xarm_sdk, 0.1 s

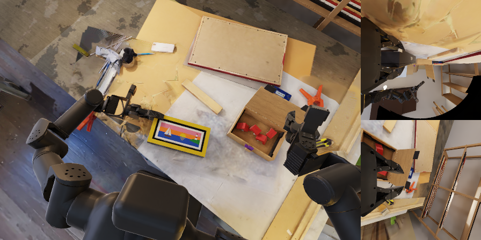R 523 -387 282, 79 -20 -58, -6 -97 25, 46. L 390 136 60, 14 -98 -14, 2 -14 99, 57. Camera 158 -38 957, 27 9 -96, 36 -93 1
right.set_servo_cartesian([523.2, -387.3, 282.4, 156.8, -51.0, 15.0])
right.set_gripper_position(361)
left.set_servo_cartesian([389.7, 135.6, 59.9, 98.2, 0.0, 8.3])
left.set_gripper_position(446)

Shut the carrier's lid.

right.set_servo_cartesian([531.1, -396.5, 299.5, 149.8, -49.7, 27.9])
right.set_gripper_position(365)
left.set_servo_cartesian([389.4, 135.6, 59.9, 98.1, 0.0, 8.4])
left.set_gripper_position(121)
